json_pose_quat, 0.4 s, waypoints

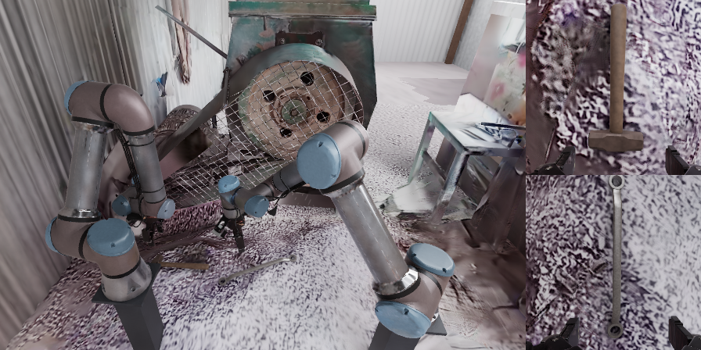R 268 126 444, 1 -8 -100, -93 -36 2, 87. L 328 512 371, -9 -3 -100, -100 3 9, 87. Camera -596 -49 1368, 83 8 -55, 9 -100 1
{"right": {"position": [0.268, 0.126, 0.444], "rotation": [0.028, 0.825, -0.564, 0.027], "gripper": 0.087}, "left": {"position": [0.328, 0.512, 0.371], "rotation": [0.044, 0.697, -0.715, -0.020], "gripper": 0.087}}

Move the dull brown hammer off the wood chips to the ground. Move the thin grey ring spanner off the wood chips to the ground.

{"right": {"position": [0.275, 0.108, 0.412], "rotation": [0.031, 0.825, -0.564, 0.031], "gripper": 0.058}, "left": {"position": [0.327, 0.502, 0.345], "rotation": [0.053, 0.697, -0.715, -0.019], "gripper": 0.058}}
